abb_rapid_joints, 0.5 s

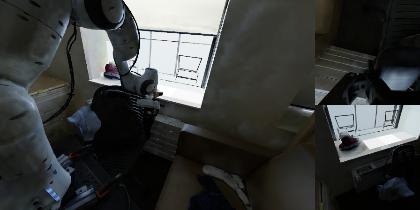R joints 2 36 3 -117 -1 154 -26, 588 66 -22, 2 2 -100, -51 86 1, 49. Camera 26 -420 498, 70 52 -48, 63 -78 7
MoveAbsJ [2.5,35.6,3.5,-117.2,-1.1,154.5,-25.7], vmax, fine, tool0;
g_MoveTo 49.0;

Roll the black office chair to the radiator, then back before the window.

MoveAbsJ [2.6,35.5,3.2,-117.4,-0.8,154.6,-26.3], vmax, fine, tool0;
g_MoveTo 9.6;
